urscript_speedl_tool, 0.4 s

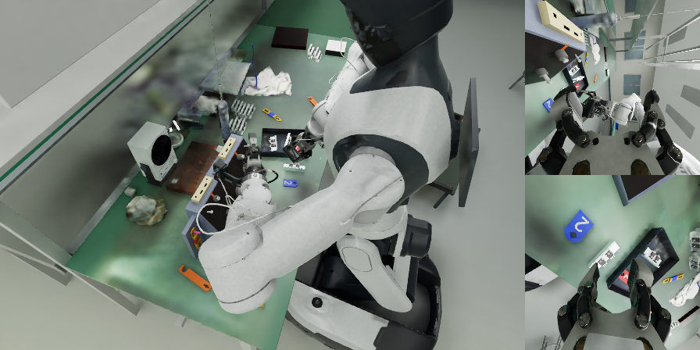R 130 903 813, -42 91 5, -61 -31 73, 53. L -36 695 657, -8 12 99, 5 -99 12, 108. Camera 995, 0 79 62, 100 0 0

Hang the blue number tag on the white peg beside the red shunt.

speedl(in_tool([0.054, -0.087, 0.030, -0.08, 0.11, 0.71]), a=5) # right
rq_move(142) # right
speedl(in_tool([0.000, 0.000, 0.000, 0.00, 0.00, 0.00]), a=5) # left
rq_move(25) # left
